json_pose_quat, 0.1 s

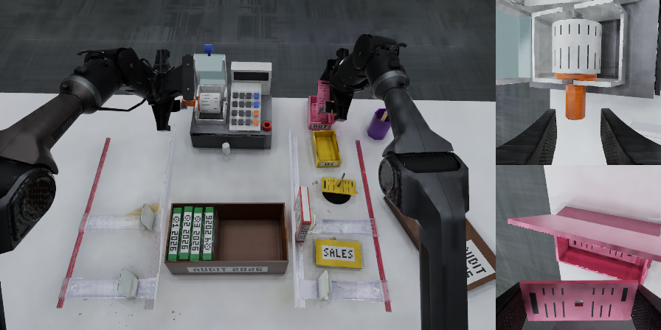R 598 -227 85, 41 28 -87, -91 7 -41, 73. L 545 106 132, 49 -29 -83, -86 -1 -51, 32. Camera 13 -38 692, 54 0 -84, 0 -100 0
{"right": {"position": [0.598, -0.227, 0.085], "rotation": [0.253, -0.680, 0.687, -0.046], "gripper": 0.073}, "left": {"position": [0.545, 0.106, 0.132], "rotation": [0.084, -0.650, 0.700, -0.283], "gripper": 0.032}}

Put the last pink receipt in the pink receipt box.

{"right": {"gripper": 0.063}, "left": {"position": [0.548, 0.112, 0.123], "rotation": [0.087, -0.640, 0.713, -0.272]}}
